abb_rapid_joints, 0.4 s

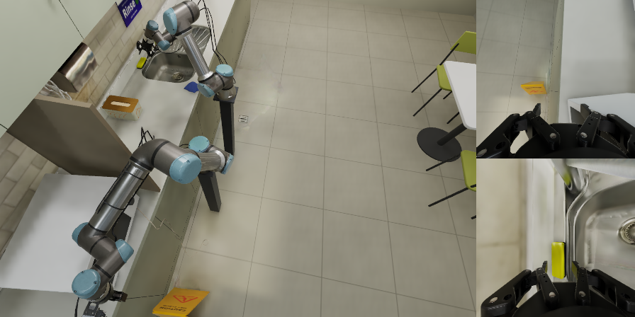R joints 59 -59 103 -162 -73 -118, 714 -497 82, 53 1 -85, -85 -1 -53, 58. L joints 160 -55 71 -118 -94 155, 156 1073 180, 15 19 -97, 98 6 16, 88. Camera -353 928 1293, 10 -47 -87, -98 -21 0
T_ROB_R: MoveAbsJ [58.5,-59.0,103.0,-162.0,-73.2,-118.0], vmax, fine, tool0;
T_ROB_R: g_MoveTo 58.3;
T_ROB_L: MoveAbsJ [160.3,-55.4,70.8,-118.4,-94.5,155.2], vmax, fine, tool0;
T_ROB_L: g_MoveTo 87.6;

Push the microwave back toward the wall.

T_ROB_R: g_MoveTo 58.2;
T_ROB_L: MoveAbsJ [160.0,-55.1,70.1,-117.8,-94.7,155.2], vmax, fine, tool0;
